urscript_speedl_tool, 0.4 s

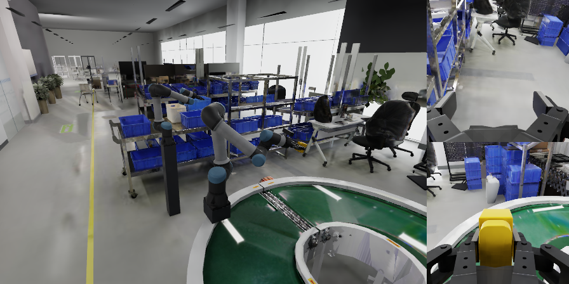R 576 562 1327, 90 37 22, 24 0 -97, 30. L -135 516 2765, 85 43 31, 40 -15 -90, 85. Camera 1084, 0 37 93, 100 0 0

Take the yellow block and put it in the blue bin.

speedl(in_tool([0.014, -0.296, 0.098, 0.60, 0.17, -0.17]), a=5) # right
rq_move(254) # right
speedl(in_tool([0.000, 0.000, 0.000, 0.00, 0.00, 0.00]), a=5) # left
rq_move(1) # left
